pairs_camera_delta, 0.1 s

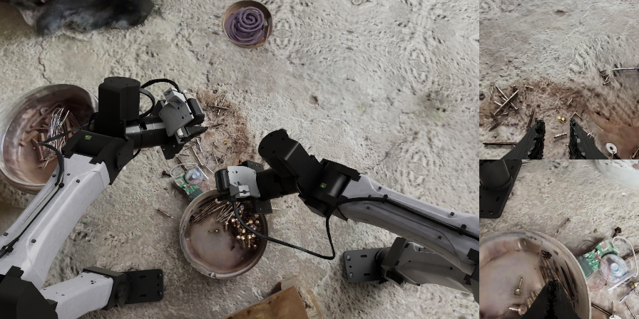R -33 79 667, -83 29 48, -17 -94 29, 2. L -83 -71 683, 74 -17 65, 42 88 -24, 20. Camera 794, 0 -24 -97

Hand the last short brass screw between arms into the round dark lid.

R: position x=-10 y=+23 z=+0 rotation rx=+2.2 ry=+2.6 rz=+7.5 grip=-2 | L: position x=-11 y=-11 z=-16 rotation rx=-0.7 ry=-3.1 rz=-4.7 grip=+1
